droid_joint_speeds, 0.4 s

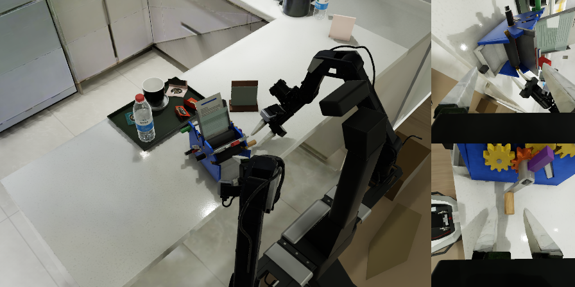R joints 11 129 -51 -20 41 -62, 380 -135 47, 26 73 -63, 97 -19 17, 38. L joints -61 106 -24 -46 40 -100, 265 87 147, 84 -22 -50, 41 -35 84, 98. Camera -235 649 1148, 48 -45 -75, -69 -73 0

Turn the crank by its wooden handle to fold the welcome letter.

[0.05, 0.07, -0.02, -0.08, -0.03, 0.05, 0.60, 0.00, 0.00, 0.00, 0.00, 0.00, 0.00, 0.00]
